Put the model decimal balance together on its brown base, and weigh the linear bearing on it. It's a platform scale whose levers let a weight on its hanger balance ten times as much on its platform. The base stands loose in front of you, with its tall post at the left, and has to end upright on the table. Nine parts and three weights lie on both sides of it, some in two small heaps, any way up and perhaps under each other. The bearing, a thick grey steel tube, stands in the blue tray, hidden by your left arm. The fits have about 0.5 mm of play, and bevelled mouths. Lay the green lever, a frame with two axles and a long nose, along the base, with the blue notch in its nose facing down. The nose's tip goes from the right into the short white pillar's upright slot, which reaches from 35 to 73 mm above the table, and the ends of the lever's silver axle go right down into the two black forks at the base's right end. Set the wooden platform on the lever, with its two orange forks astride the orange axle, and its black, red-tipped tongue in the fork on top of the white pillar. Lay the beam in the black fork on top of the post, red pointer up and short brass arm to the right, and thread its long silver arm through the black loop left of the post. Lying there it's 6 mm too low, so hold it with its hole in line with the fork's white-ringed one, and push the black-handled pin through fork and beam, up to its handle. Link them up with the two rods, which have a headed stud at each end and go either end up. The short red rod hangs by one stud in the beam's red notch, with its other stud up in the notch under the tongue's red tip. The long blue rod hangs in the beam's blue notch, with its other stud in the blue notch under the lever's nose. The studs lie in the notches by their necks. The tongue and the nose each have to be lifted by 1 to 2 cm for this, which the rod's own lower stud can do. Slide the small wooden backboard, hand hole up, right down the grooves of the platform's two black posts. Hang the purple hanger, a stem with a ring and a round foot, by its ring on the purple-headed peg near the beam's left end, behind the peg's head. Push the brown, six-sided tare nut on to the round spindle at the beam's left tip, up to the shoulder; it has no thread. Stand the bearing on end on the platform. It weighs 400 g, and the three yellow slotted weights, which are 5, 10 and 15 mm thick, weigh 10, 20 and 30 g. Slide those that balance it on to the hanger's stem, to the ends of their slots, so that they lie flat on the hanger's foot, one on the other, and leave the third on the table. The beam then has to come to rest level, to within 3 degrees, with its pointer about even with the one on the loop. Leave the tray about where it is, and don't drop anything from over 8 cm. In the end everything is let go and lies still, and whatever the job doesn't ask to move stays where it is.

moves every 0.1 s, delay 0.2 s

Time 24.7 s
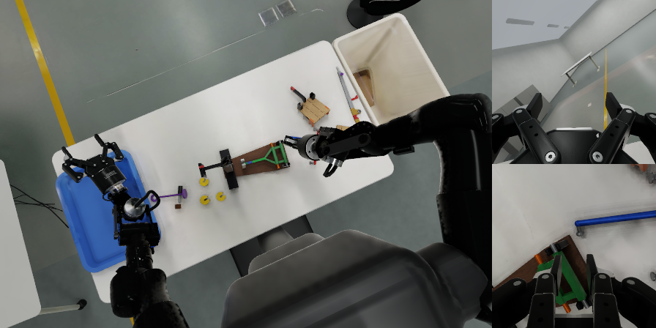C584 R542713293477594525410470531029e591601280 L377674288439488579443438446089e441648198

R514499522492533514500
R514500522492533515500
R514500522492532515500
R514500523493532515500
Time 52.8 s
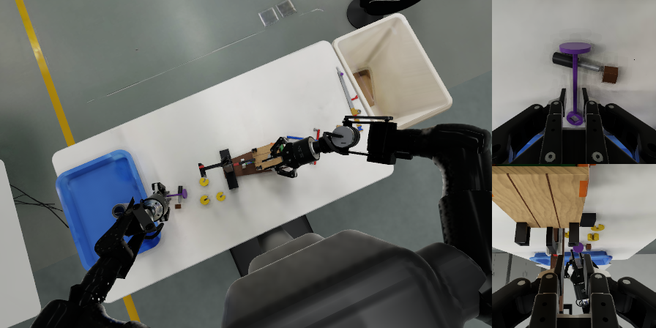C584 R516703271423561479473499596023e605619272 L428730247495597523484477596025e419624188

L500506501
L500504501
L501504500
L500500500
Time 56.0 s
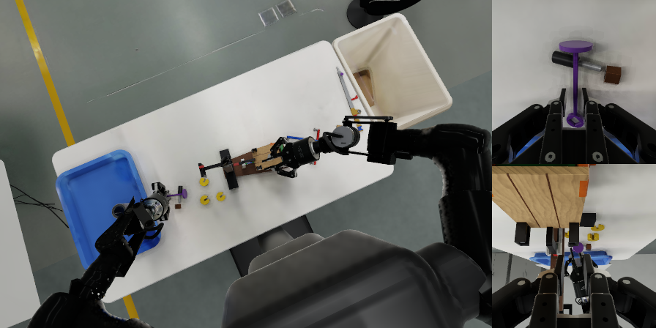C584 R516703271423561479473499596023e605619272 L427730247495597523483476596025e419623190

L503502499
L503502499
L502502499
L503502499
L503502499
L503502499
L503502499
L503500499
L503497499
L503498499
L503498499
L500498500
L499498500
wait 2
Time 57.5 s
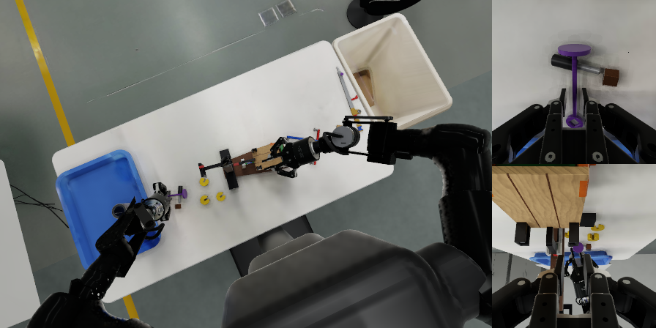C584 R516703271423561479473499596023e605619272 L428730247495597523484477596025e419623190

L499499500500499500476
L500500500500499500476
L500500500500499500488
hold
hold
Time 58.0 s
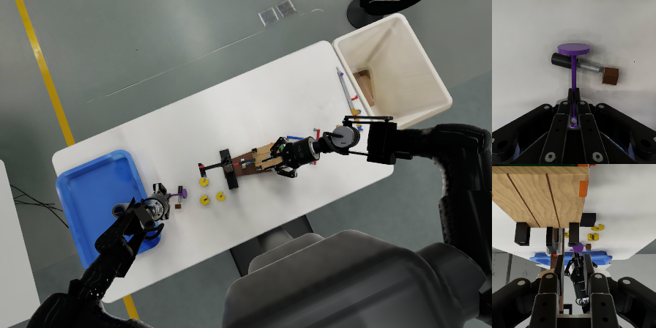C584 R516703271423561479473499596023e605619272 L428730247495597523483477596006e419623190

hold
L500495500
L501489500
L500479499
L500469500
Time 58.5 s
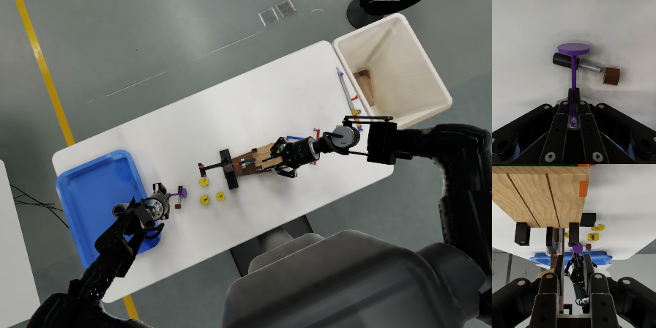C584 R516703271423561479473499596023e605619272 L428729247495597523483477596006e418622190

L500462500
L500457500
L500465500
L500474500e494479498
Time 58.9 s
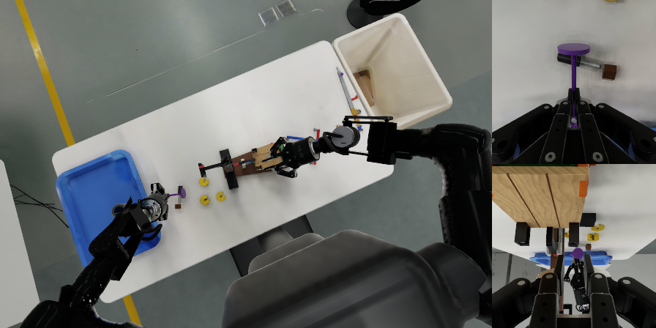C584 R516703271423561479473499596023e605619272 L428722247495597523483477596006e417618188

L500484500e496485500
L500490500
L499495499
L499497500
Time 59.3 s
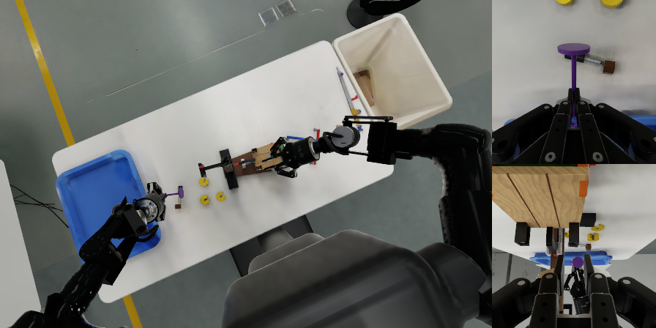C584 R516703271423561479473499596023e605619272 L428717247495597523483477596006e415614187

hold
hold
hold
hold
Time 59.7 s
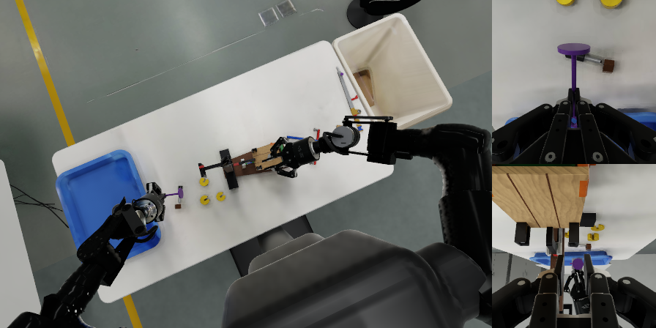C584 R516703271423561479473499596023e605619272 L428716247495597523483477596006e415613188

hold
hold
L505504514500494500496
L509507528501488501496
L512508536501485501496
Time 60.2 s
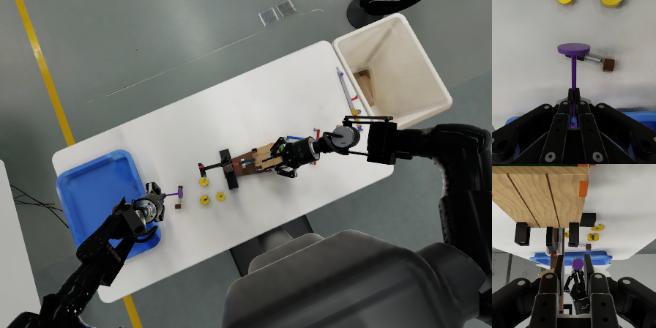C584 R516703271423561479473499596023e605619272 L428716247495597523483477596006e415613189

L514510541501482501496
L515511542501481501496
L514510540500482501496e520518538
L513509537500483501496e519514537
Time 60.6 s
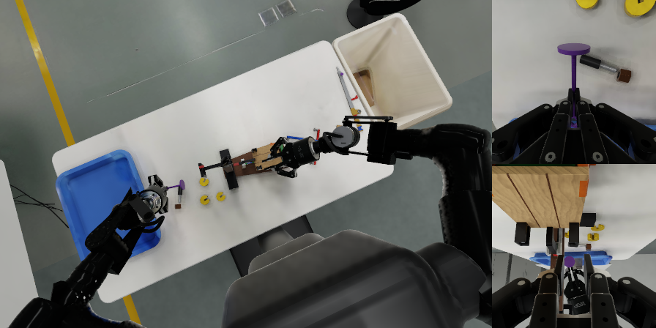C584 R516703271423561479473499596023e605619272 L430718257490597523470475592006e418618195

L511507529500487501496
L508509521500491501496
L506511514500494501496
L504512510500496500496
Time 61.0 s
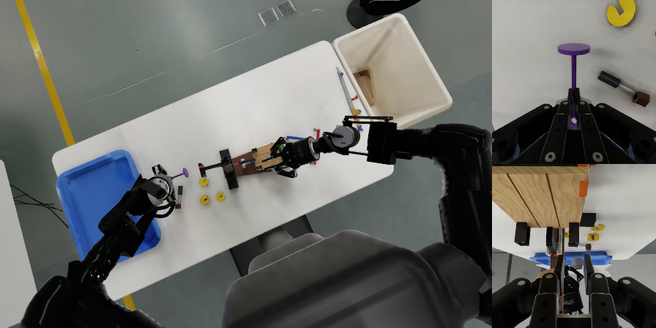C584 R516703271423561479473499596023e605619272 L432720263488597522461475589006e421621201

L503512507
L502512504e507503511
L502512502e506502510
L503512501
